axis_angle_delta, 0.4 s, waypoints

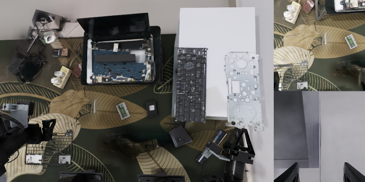R 244 -451 383, 98 -21 0, 0 1 100, 55. L 279 225 444, 43 -1 -90, -3 -100 -1, 98. Camera 282 -194 1091, 15 12 -98, 0 -99 -12

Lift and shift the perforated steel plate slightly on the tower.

right position: 1.6 -0.4 -0.2; rotation: 0.25 -0.07 -0.97 1.1; gripper: 5.0
left position: 0.0 0.0 0.0
